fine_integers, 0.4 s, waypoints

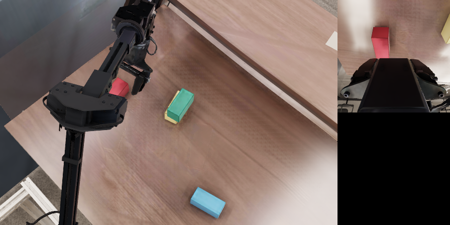R 290 203 72, -50 -14 -86, 25 -97 1, 51. Camera 52 -195 829, 30 34 -89, 74 -67 0
28984,20268,7238,29337,3759,-8117,5080

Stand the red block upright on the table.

28852,23201,4775,29179,3520,-9050,5080
